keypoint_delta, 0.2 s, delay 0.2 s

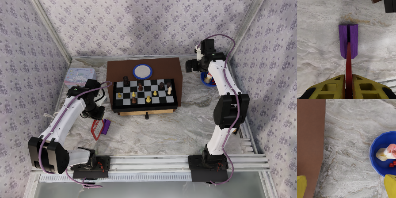R 264 768 648, -4 85 53, 100 0 8, 87. L -269 823 371, 1 100 5, 97 0 -25, 5. Camera 974, -1 86 50, 100 1 0

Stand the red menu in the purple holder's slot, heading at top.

R500500500495500500504500500 L501507504493499510504499507
